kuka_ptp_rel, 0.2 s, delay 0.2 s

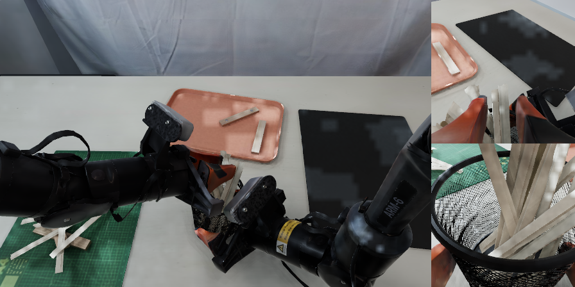R joints 45 116 -21 -6 -64 2, 253 -17 36, 57 69 -45, 77 -64 -1, 87. L joints -33 97 -33 28 -36 -28, 275 -16 136, 49 -77 -41, -79 -59 15, 21. Camera -12 -14 483, 70 1 -72, 0 -100 -1

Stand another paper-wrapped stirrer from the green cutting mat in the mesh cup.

R: GRIP(78.1)
L: PTP_REL {A1 -0.49, A2 -11.59, A3 2.20, A4 3.03, A5 11.89, A6 -2.35}
L: GRIP(21.5)
